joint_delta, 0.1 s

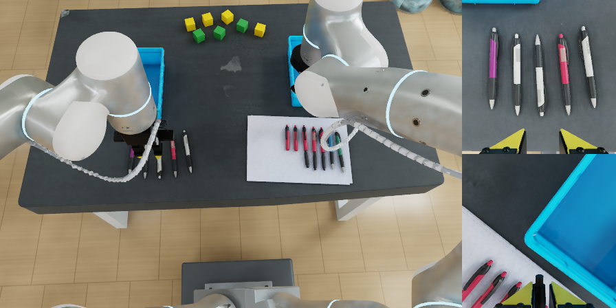R joints 58 -48 -43 113 -16 39 -2, 595 -195 106, 0 0 -100, 58 -81 0, 9. L joints -29 -18 23 116 42 25 -31, 418 239 138, 0 0 -100, 0 -100 0, 23. Camera 72 58 967, 38 -3 -92, -3 -100 1

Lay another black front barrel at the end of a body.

R572510482581533529656491 L500500500500500500500501
